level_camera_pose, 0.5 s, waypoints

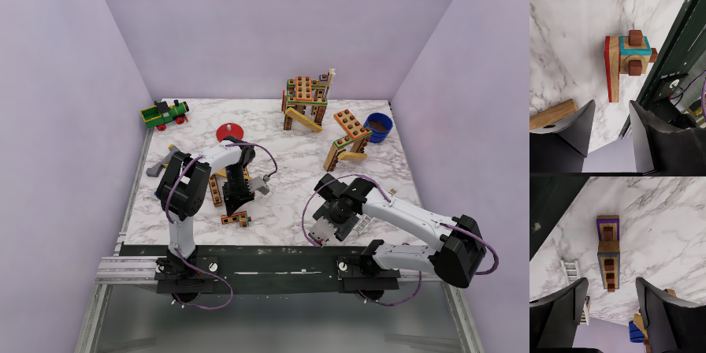R 270 850 315, -2 100 1, -72 -2 69, 66. L -102 882 357, 10 89 -45, 19 -46 -87, 45. Camera 939, 2 87 48, 100 -2 0
R567713329498600501428498569066 L475720339510589455519454413045

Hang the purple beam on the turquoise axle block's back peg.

R568714328500600500427500568065 L475720339510589455519454413044
